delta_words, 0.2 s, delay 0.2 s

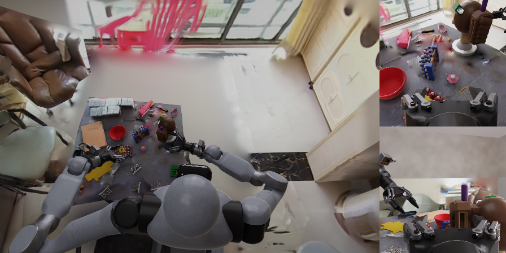R -139 1130 600, -94 0 34, 34 0 94, 87. L -370 1167 541, 48 66 58, 78 -2 -62, 84. Camera 1291, 1 86 52, 100 -1 0

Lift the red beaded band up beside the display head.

R right 0 open 1 L left 41 down 25 away 7 tipnear 6 cw 14 tipleft 10 open 1
